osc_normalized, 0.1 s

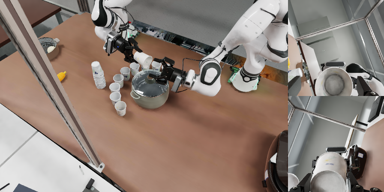R 474 -36 380, 24 97 2, 33 -6 -94, 61. L 504 59 377, 25 -95 17, -33 8 94, 89. Camera 1142 422 1090, -51 -33 -80, -53 85 -1

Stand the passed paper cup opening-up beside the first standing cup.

[0.000, 0.000, 0.000, 0.000, 0.000, 0.000, 0.52, -0.001, -0.004, -0.008, 0.000, 0.000, 0.000, -1.00]
